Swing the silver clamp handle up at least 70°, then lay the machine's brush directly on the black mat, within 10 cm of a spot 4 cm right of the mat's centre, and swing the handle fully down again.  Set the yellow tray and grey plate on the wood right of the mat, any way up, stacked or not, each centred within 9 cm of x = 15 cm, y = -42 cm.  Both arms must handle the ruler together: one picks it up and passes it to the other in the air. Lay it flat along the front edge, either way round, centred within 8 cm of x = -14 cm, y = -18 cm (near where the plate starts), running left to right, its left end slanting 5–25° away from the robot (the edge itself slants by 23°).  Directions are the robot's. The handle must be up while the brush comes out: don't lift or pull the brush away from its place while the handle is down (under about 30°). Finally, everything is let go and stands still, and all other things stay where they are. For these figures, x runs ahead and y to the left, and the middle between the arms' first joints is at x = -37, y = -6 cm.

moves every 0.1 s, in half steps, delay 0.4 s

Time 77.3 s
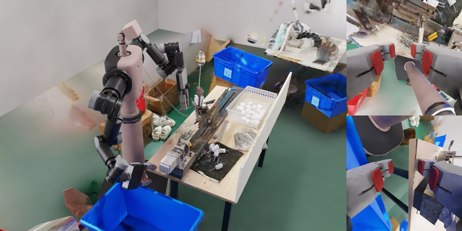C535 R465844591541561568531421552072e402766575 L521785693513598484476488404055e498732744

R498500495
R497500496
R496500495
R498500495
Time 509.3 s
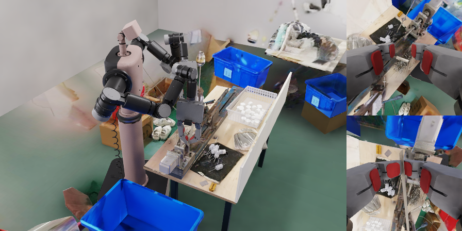C535 R521779590497599487404501530000e487713574 L525761664510586450402502482051e504721747

R497502523497500501500 L501500489499508497505
R495502522 L501500489499508497500
R495500527497498501500e501480512 L501500489499508497500
R497502528e501476512 L501500489499508497500
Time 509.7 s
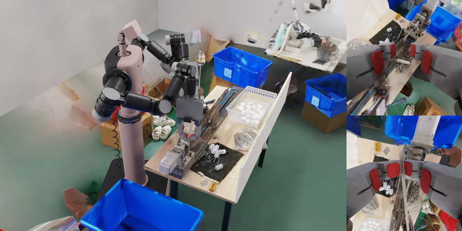C535 R520779595496599485404501529000e487710577 L526761661509585449401504489054e504721747

R498500521497500501500 L501500489498508499500
R496500520497500501500 L501500489498508499505
R496500520 L500500491499506497500
R497502519497498501500 L502500492499506497500
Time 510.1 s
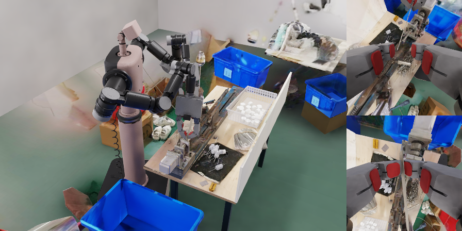C535 R519780600495598483404500528000e486708581 L526761659508585448400506495047e504720747

R498502517e499480511 L502500492499506497500
R497500514e499480506 L501500494498504499500
R499500511 L500500496498504499505
R499500511 L500500496
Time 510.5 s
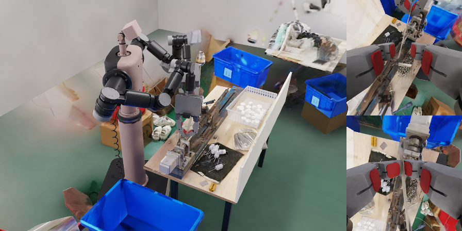C535 R518780604495598481404500528000e486705584 L526761657506584446400508500053e504720747

R498500508497500501500 L500502496500502500500
L501502494499506497500
L501500494499506497500
L501500494499506497506
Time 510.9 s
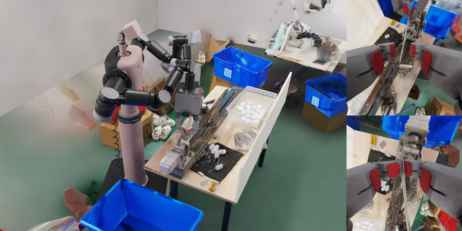C535 R518780607495598481404500528000e486702586 L527761656506584445400509503052e504720747

L502500492499506497500
L499500493
L501500494500504500500
L501500494498506499500
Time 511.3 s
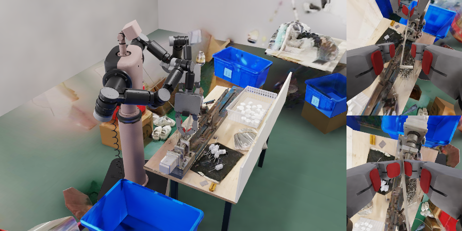C535 R518780608494598480404500528000e485702588 L527761654505583445401510507046e504720747

L500500496498504499507
L500500496
L500500496501504498500
L500500496
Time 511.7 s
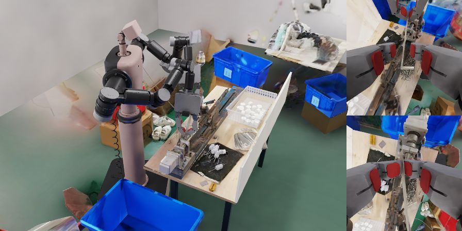C535 R518780608494598480404500528000e485702588 L527761653504583444401511511052e504719746

L502500496498504499500
L502500496498504499505
L500500496
L501500494501504498500
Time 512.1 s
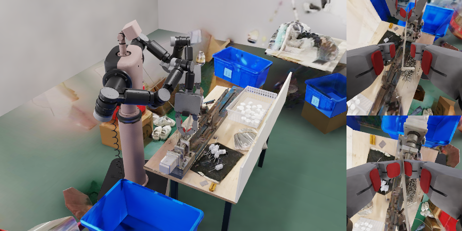C535 R518780608494598480404500528000e485702588 L527761652503583444402512513048e504719746

L501500494
L500500496498502499500
Re502494492 L499500497498502499505
Re502494492
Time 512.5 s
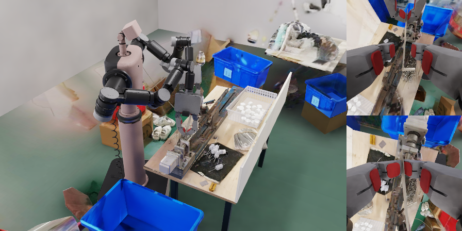C535 R518780608494598480404500528000e485701588 L527761651502583444402513515049e504719746

L500500500500500500505
hold
hold
L500500500500500500506
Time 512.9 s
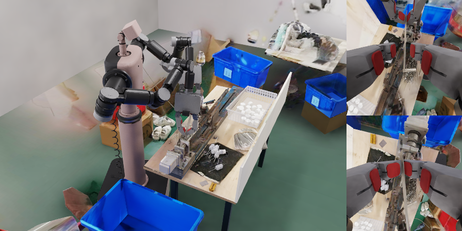C535 R518780608495598480404500527000e485701588 L527761650502582443402514517053e504718745

hold
hold
hold
hold
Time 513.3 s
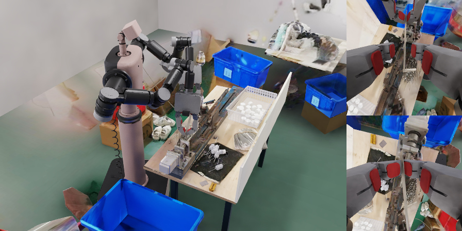C535 R518780608495598480404501527000e485701588 L527761650502582443402514517047e504718745

L502500501500500500505
hold
L500500500500500500505
hold
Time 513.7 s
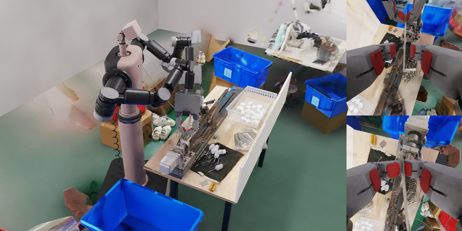C535 R518780608495598480404501527000e485701588 L527761650502582443402514517053e504718745

hold
hold
hold
L500500500500500500507
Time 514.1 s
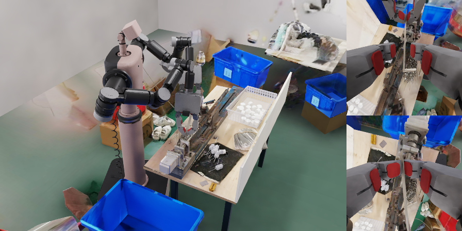C535 R518780608495598480404501527000e485701588 L527761650502582443402514517051e504718746

hold
hold
hold
hold
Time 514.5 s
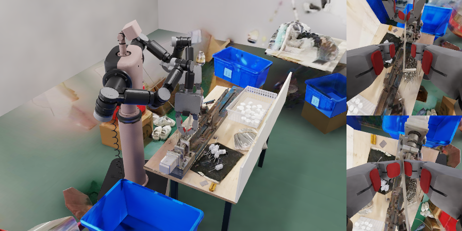C535 R518780608495598480404501527000e485701588 L527761650502582443402514517047e504718746

L500500500500500500506
hold
hold
hold
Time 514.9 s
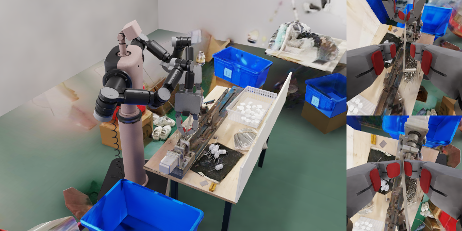C535 R518780608495598480404501527000e485701588 L527761650502582443402514517053e504718746

hold
hold
hold
L500500500500500500506
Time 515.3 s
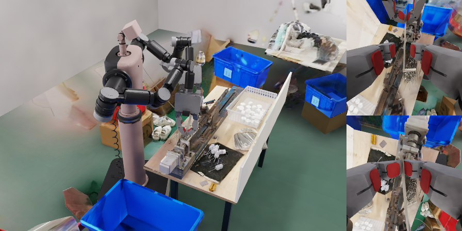C535 R518780608495598480404501527000e485701587 L527761650502582443402514517049e504718746

hold
hold
hold
hold
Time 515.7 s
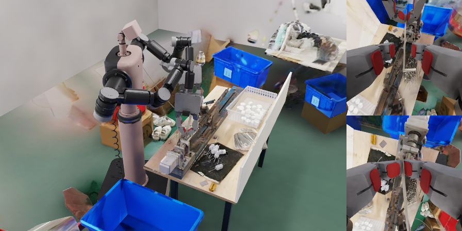C535 R518780608495598480404501527000e485701587 L527761650502582443402514517048e504718746

L500500500500500500507
hold
hold
hold
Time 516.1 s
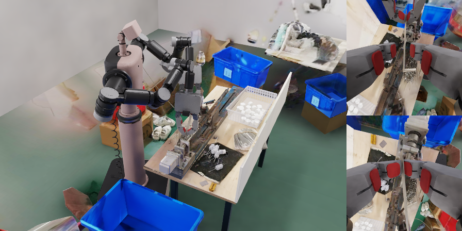C535 R518780608495598480404501527000e485701587 L527761650502582443402514517052e504718746

hold
L500500500500500500507
hold
hold
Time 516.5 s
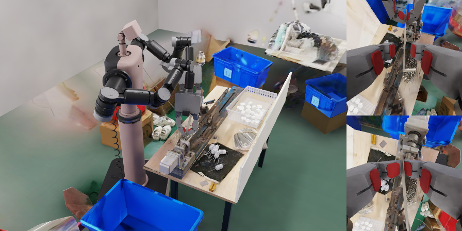C535 R518780608495598480404501527000e485701587 L527761650502582443402514517047e504718746

hold
hold
L500500500500500500506
hold
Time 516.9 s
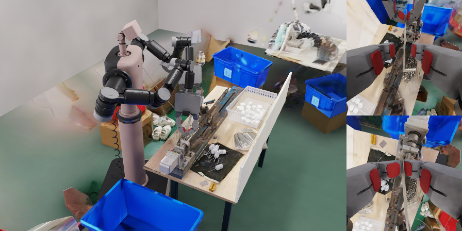C535 R518780608495598480404501527000e485701587 L527761650502582443402514517051e504718746

L500500500500500500505
hold
hold
hold
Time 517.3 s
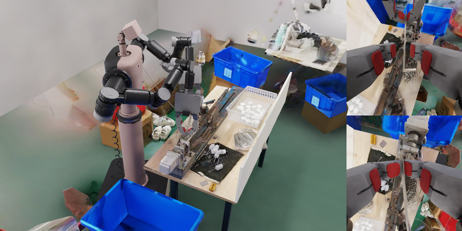C535 R518780608495598480404501527000e485701587 L527761650502582443402514517053e504718746

hold
L500500500500500500506
L498508495500500496500
L496516491499500493500
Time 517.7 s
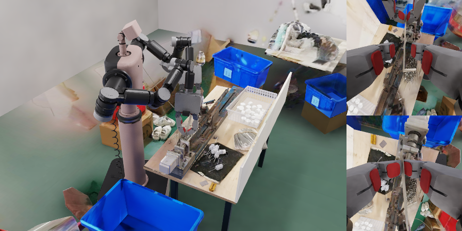C535 R518780608495598480404501527000e485701587 L527761650502582443402514517046e504718746

L494518490499500493500
L496516491499500493500
L496514491498500495507
L496514491498500495500
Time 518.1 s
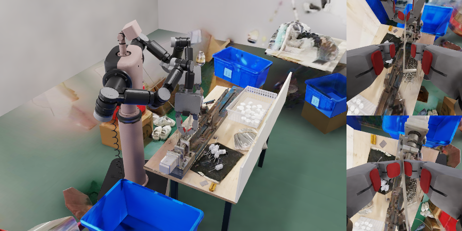C535 R518780608495598480404501527000e485701587 L526762649504582443403517517052e503720745

L497510494
L497508496500500496500
L498508495
L497510494499502497506
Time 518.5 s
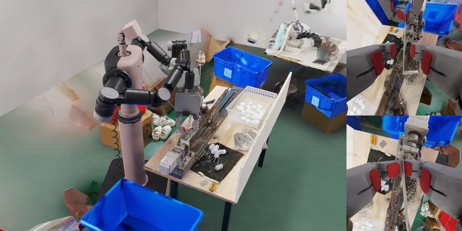C535 R518780608495598480404501527000e485701587 L526765647508581442404521517053e502724746

L497508496499500497500
L497508496499500497500
L497506496499500497500
L499506497
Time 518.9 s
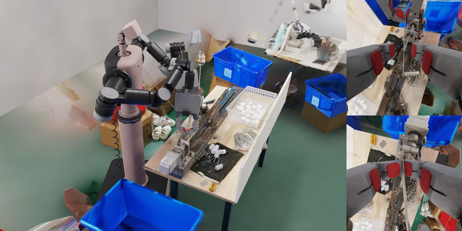C535 R518780608495598480404501527000e485701587 L525767646510580441404524517046e502727746

L497506496499500497507
L497506496
L499504497499500497500
L501504498e490512488
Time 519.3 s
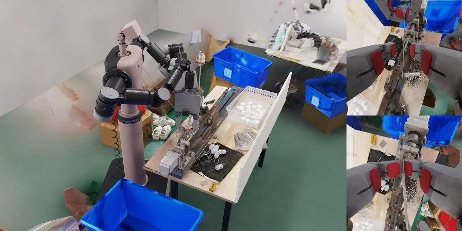C535 R518780608495598480404501527000e485701587 L525768645511580441405526517052e501728746

L499504497e490514485
L496504495501500498500
L497504496
L497504496499500497506
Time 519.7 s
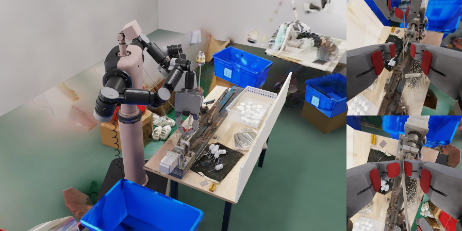C535 R518780608495598480404501527000e485701587 L525769645513579441405528516050e500730745

L499504497
L498506499
L498504499499500497500
L498504499
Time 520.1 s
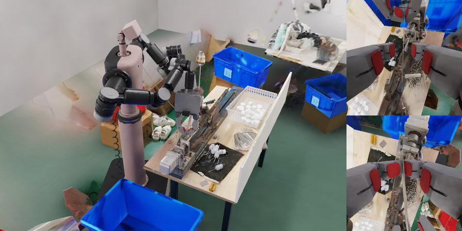C535 R518780608495598480404501527000e485701587 L525770644514579441406529517048e499732744

L498502499500500500506e494506490
Le494504490
hold
hold
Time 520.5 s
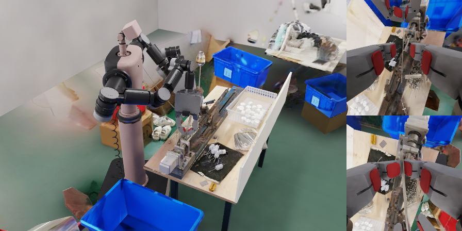C535 R518780608495598480404501527000e485701587 L524771644515579440406531516053e498733744

hold
L500500500500500500507
hold
hold
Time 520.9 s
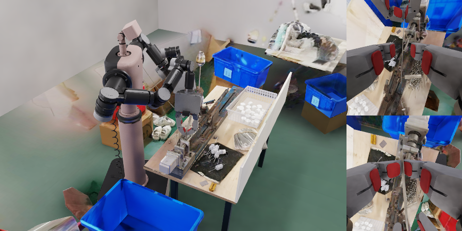C535 R518780608495598480404501527000e485701587 L524771643515579440406530516047e498734743

hold
hold
L500500500500500500506
hold
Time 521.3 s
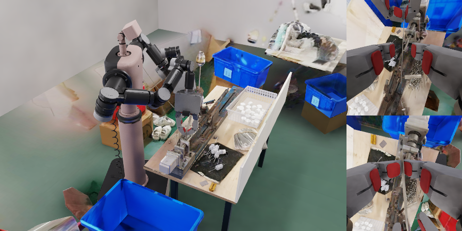C535 R518780608495598480404501527000e485701587 L524770643515579440406530516051e498734743

hold
hold
hold
L500500500500500500506
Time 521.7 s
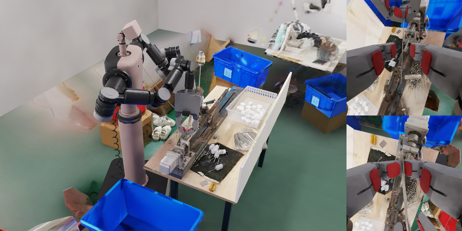C535 R518780608495598480404501527000e485701587 L524770643515579440406530516052e498734743

hold
L500500500500500500505
hold
hold
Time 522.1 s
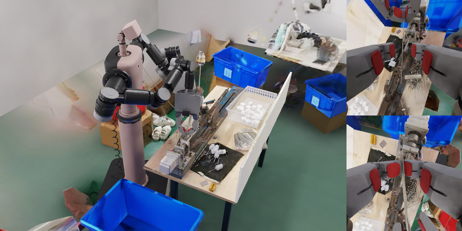C535 R518780608495598480404501527000e485701587 L524770643515579440406530516046e498734743

hold
hold
L502500501500500500507
hold
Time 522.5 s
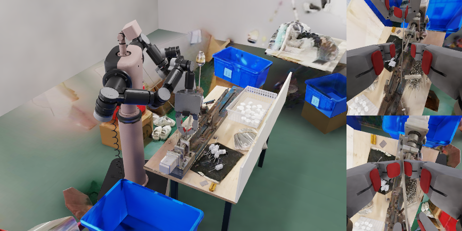C535 R518780608495598480404501527000e485701587 L524770643515579440406530516052e498734743

hold
hold
hold
L500500500500500500506
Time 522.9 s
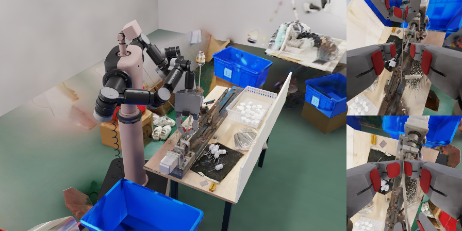C535 R518780608495598480404501527000e485701587 L524770643515579440406530516053e498734743

hold
hold
hold
hold
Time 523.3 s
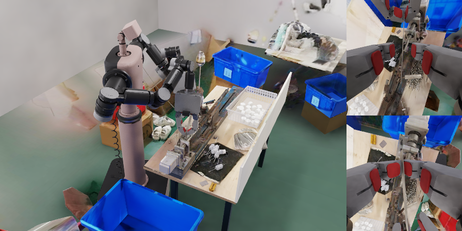C535 R518780608495598480404501527000e485701587 L524770643515579440406530516046e498734743

hold
hold
L500500500500500500506
hold
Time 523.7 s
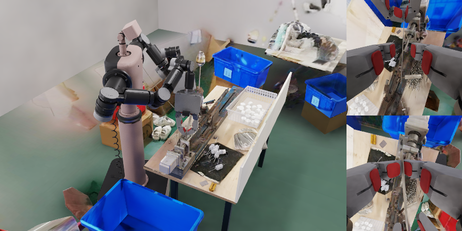C535 R518780608495598480404501527000e485701587 L524770643515579440406530516052e498734743

hold
hold
hold
L500500500500500500506
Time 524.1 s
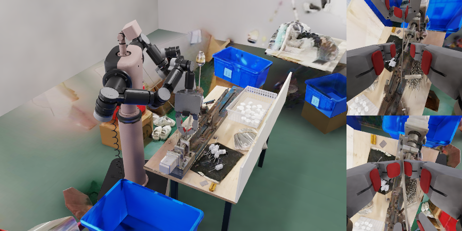C535 R518780608495598480404501527000e485701587 L524770643515579440406530516052e498734743

hold
hold
hold
hold
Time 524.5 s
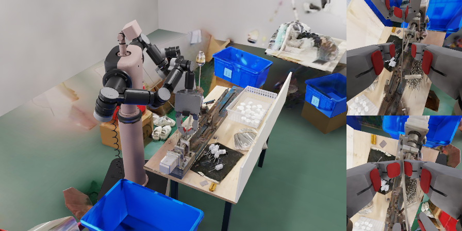C535 R518780608495598480404501527000e485701587 L524770643515579440406530516046e498734743

L500500500500500500507
hold
hold
hold
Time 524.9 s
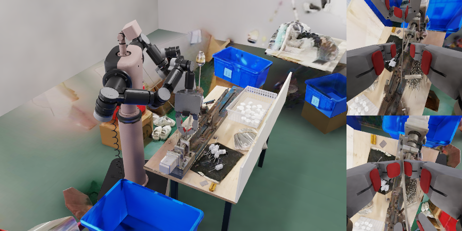C535 R518780608495598480404501527000e485701587 L524770643515579440406530516052e498734743

hold
hold
hold
L500500500500500500506
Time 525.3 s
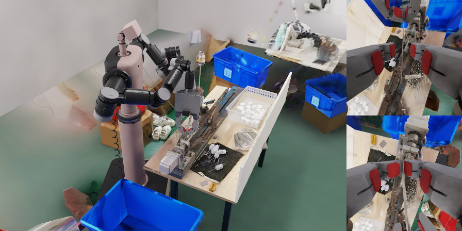C535 R518780608495598480404501527000e485701587 L524770643515579440406530516050e498734743

hold
hold
hold
hold
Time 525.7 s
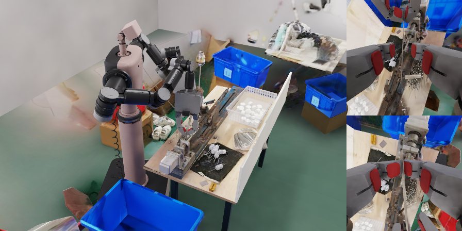C535 R518780608495598480404501527000e485701587 L524770643515579440406530516048e498734743

L500500500500500500506
hold
hold
hold
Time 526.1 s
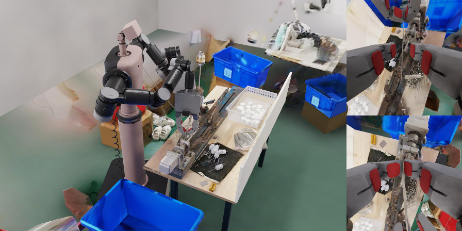C535 R518780608495598480404501527000e485701587 L524770643515579440406530516053e498734743

L500506496500500500493
L502508492
L502510492500502500508
L501508494
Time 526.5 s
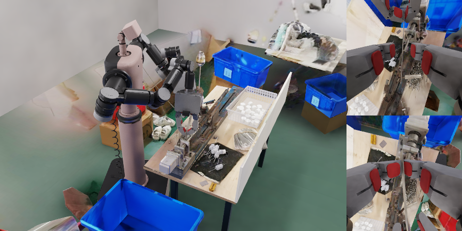C535 R518780608495598480404501527000e485701587 L524770643515579440406530516046e497734743

L500508496
L500506496
L502506496500500500508
L502506496500500500492e492506489
